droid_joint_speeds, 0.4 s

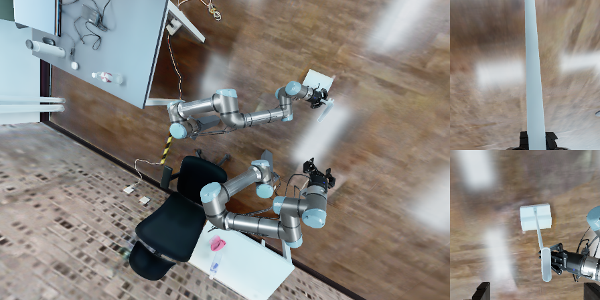R joints 45 -126 111 -96 -69 -42, 383 -432 1109, 48 2 -88, -2 100 1, 88. L joints 42 -14 45 -173 -113 28, 686 -362 697, 19 -80 -56, 98 12 16, 18. Camera 486 -67 1959, -36 7 -93, 51 -82 -26

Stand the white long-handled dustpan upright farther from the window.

[0.00, 0.00, 0.00, 0.00, 0.00, 0.00, 0.00, 0.01, -0.07, 0.11, -0.01, -0.01, 0.01, 0.12]
